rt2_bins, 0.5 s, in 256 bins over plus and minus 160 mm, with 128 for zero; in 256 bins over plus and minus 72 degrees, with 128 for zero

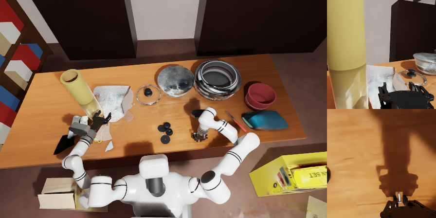R 306 -251 11, 0 -1 -100, 0 -100 1, 18. L 432 318 167, 93 -27 -25, -27 -96 2, 62. Camera -109 -41 1102, 51 1 -86, -3 -100 -2

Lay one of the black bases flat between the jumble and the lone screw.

0 127 150 156 128 128 128 159 128 128 128 128 128 128 0
